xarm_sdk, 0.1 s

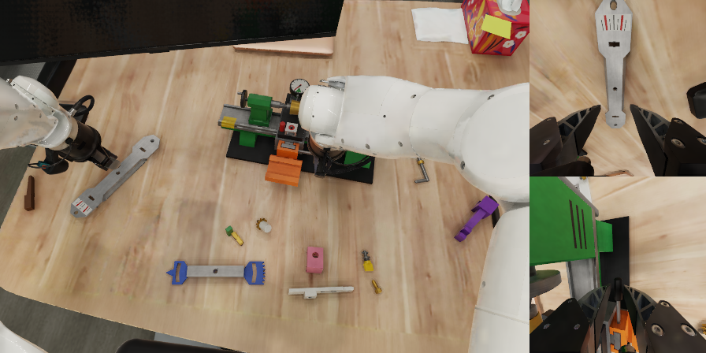R 532 -87 92, 29 -6 -96, -95 12 -29, 20. L 467 396 78, 23 -13 -96, 49 87 0, 48. Camera 81 -15 802, 47 6 -88, 13 -99 0
right.set_servo_cartesian([532.4, -87.0, 92.0, -162.9, -1.2, -97.6])
right.set_gripper_position(211)
left.set_servo_cartesian([466.6, 396.3, 78.3, 180.0, 15.5, 150.4])
left.set_gripper_position(514)

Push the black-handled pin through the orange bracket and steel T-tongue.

right.set_servo_cartesian([531.4, -99.9, 91.2, -162.7, -1.4, -97.8])
right.set_gripper_position(278)
left.set_servo_cartesian([466.6, 396.2, 78.3, 180.0, 15.5, 150.4])
left.set_gripper_position(506)
